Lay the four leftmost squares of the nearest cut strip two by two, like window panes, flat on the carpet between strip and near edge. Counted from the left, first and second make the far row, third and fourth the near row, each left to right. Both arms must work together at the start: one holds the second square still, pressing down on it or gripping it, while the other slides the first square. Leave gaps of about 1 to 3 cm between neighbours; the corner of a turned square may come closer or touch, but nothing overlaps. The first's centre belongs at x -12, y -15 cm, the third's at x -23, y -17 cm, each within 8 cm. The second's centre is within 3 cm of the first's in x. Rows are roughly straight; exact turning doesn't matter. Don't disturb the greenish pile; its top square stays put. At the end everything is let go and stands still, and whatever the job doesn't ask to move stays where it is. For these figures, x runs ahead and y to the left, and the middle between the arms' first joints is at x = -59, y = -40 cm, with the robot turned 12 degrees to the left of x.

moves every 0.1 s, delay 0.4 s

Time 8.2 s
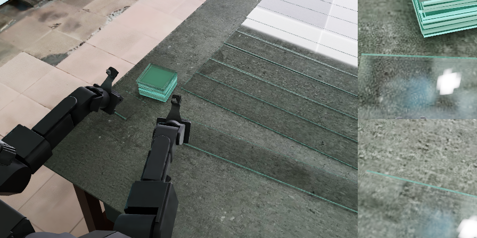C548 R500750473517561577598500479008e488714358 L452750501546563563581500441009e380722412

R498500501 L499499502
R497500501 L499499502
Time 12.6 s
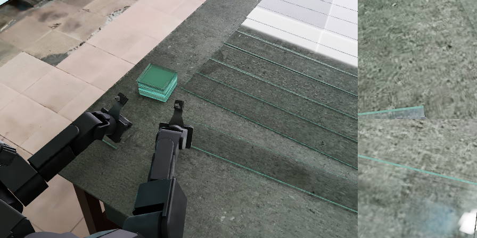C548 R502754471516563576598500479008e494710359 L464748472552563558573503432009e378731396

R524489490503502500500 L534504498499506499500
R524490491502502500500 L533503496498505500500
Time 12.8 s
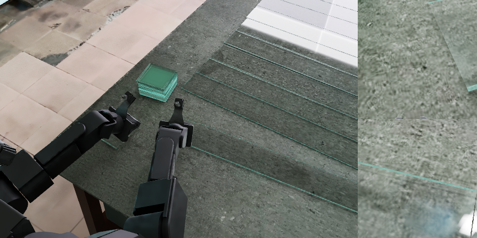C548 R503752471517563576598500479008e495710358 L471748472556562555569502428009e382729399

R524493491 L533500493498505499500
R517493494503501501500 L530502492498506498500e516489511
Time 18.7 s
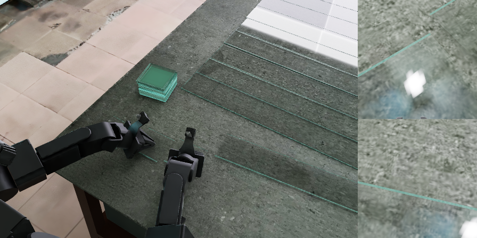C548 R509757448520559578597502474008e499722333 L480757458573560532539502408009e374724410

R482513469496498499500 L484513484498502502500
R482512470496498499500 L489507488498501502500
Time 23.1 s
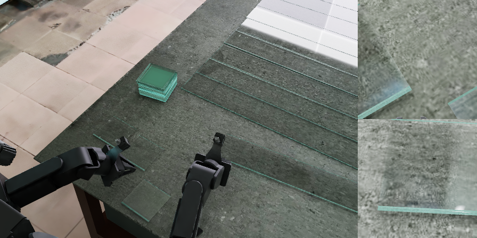C548 R532749437534560572591499458008e504721325 L468750428570563533541503409009e361733389

R514502515 L511497467
R509505511 L511494475500500497500
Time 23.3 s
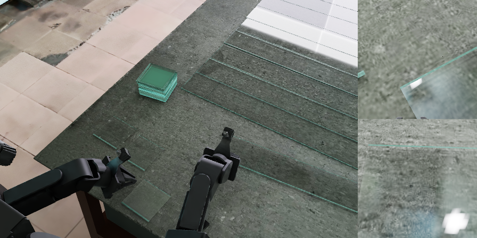C548 R537748439536559572590499456008e506718329 L469751421570563533541502409009e362735384

R506507508499501502500 L510493482
R504506508e496498512 L509495482
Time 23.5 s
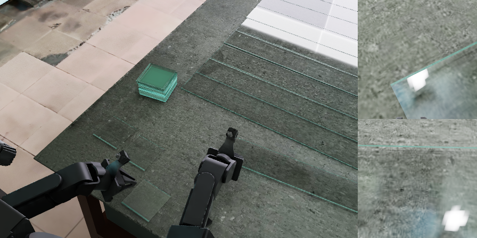C548 R541749441537560571589499455008e507717331 L469751417570563534543502410009e362735380

R502503508 L509495484
R501502508500501501500 L510494486499500498500
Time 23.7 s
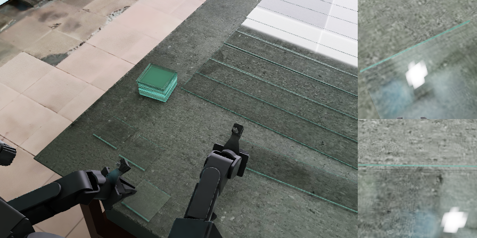C548 R544748444538559571589498454008e508715334 L470752412569563534543502410009e362736377

R502502507 L509494486
R502503507 L510493486
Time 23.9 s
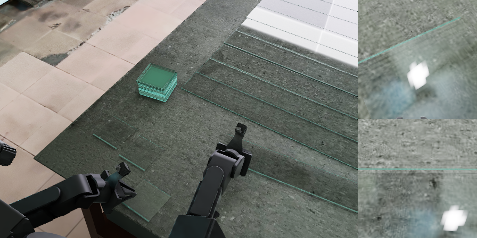C548 R547749444538560571589499454008e509714336 L470752410569563535543502410009e362737375

R501503508499501500500 L509494486
R499503506 L509495489
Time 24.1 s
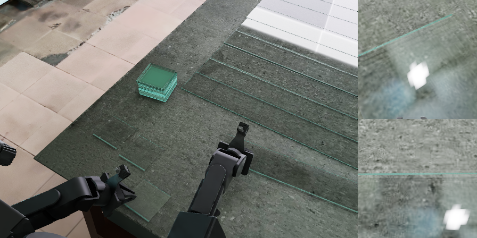C548 R548749445538560571588500453008e508714337 L470752408569563535543502410009e362737374

R495503506 L509495492
R496502504 L509494494
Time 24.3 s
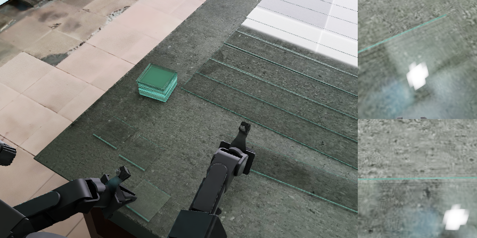C548 R549749446538560570588500453008e509713338 L470752407569563535544502410009e362737372

R496502504 L508494494
R495501504 L508494494
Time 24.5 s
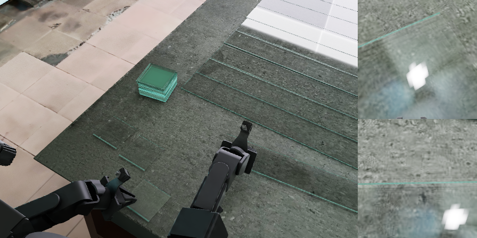C548 R550749447538560570588500452008e509712339 L470752406569563535544502410009e362737372

R495501504 L508494494
R495501504 L508494494
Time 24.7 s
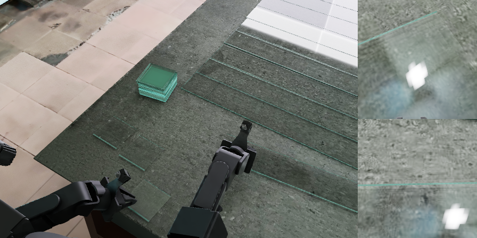C548 R550750447538560570588500452008e509712339 L470752405569563535544501410009e362737371

R495501504 L508494494
R495501504 L507496495
R496501504 L503498498
R499501502
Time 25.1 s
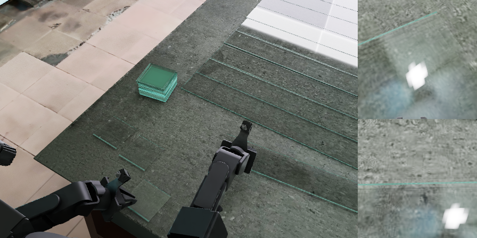C548 R550750447538560570588500452008e509712339 L471752405569563535544502410009e363737371

hold
hold
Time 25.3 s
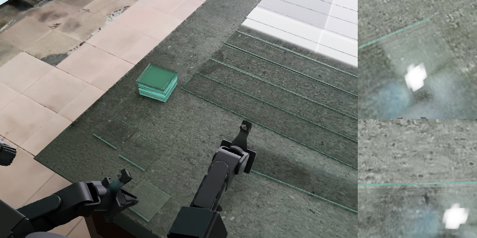C548 R549750447538560570588500452008e509712340 L472751404570562534543501410009e364737371

hold
R506504510 L513503506
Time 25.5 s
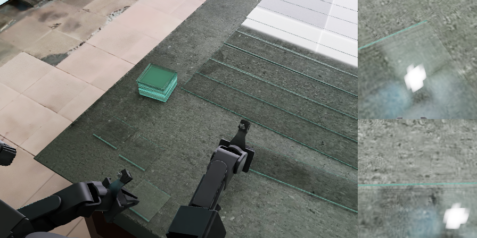C548 R549750448538560570588500452009e508712340 L472750404570562534543501410009e364737370

R511506520 L524506513
R510514521 L529513517
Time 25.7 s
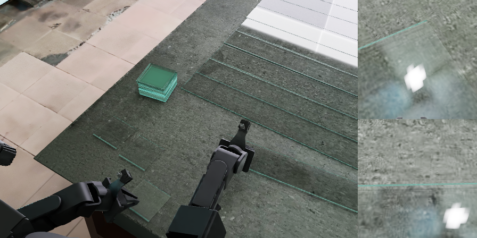C548 R549750448538560570588500452009e508712341 L472750404570562534543501410009e364737370

R507522515 L525518519
R502529502496500502500 L512523511
R499528495496500501500 L502521507e502498512
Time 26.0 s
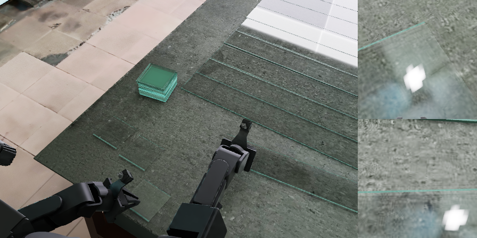C548 R551750450539559571588500452009e509710343 L474751404571562534543500410009e366737371

R499522495 L500516505e499498512
R497518498 L500515505
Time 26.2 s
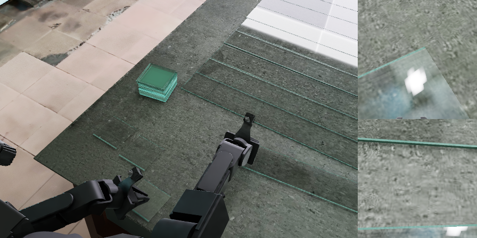C548 R553750456539557572588501452009e509705350 L480752407571561535543501410009e371737373

R489512495497499501500 L491514510
R481514487496499501500 L483514515500499503500
